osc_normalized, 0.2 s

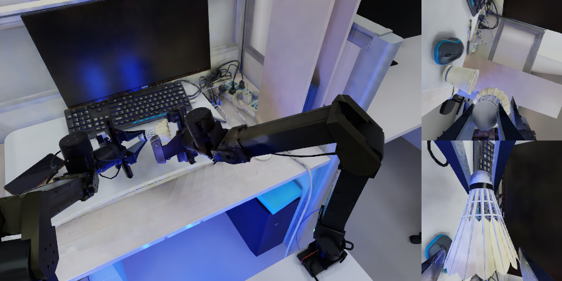R 425 -56 140, 89 27 -36, 38 0 93, 78. L 441 20 133, 36 -92 -12, 37 3 93, 25. Camera -135 106 688, 62 -32 -72, -46 -89 0

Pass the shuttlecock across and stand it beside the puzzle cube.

[-0.018, -0.069, 0.006, 0.004, 0.006, -0.001, -0.66, 0.032, 0.107, -0.015, 0.013, -0.014, -0.002, 0.49]
